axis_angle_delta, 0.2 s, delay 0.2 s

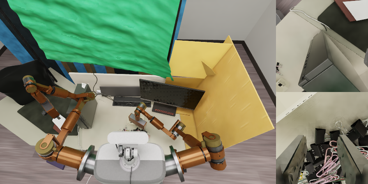R 333 -24 58, 0 0 -100, -54 -84 0, 24. L 282 534 429, -3 3 -100, 70 72 0, 84. Camera -144 -50 1318, 56 2 -83, 0 -100 -2

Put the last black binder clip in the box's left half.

right position: 0.5 0.1 -1.3; rotation: -0.11 -0.88 0.47 0.4; gripper: 2.3
left rotation: 0.14 0.90 -0.41 0.1; gripper: 8.3
